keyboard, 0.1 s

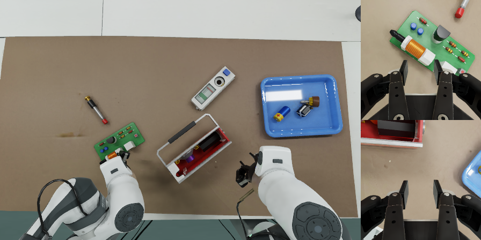R 217 646 -59, 2 98 21, 74 -16 65, 38. L -250 777 -72, -38 87 31, 39 -15 91, 45. Camera 867, 0 99 11, 100 0 0

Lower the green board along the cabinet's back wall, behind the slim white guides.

R> d15 w1 k1 e2 L> d3 f1 i1 e2 j2
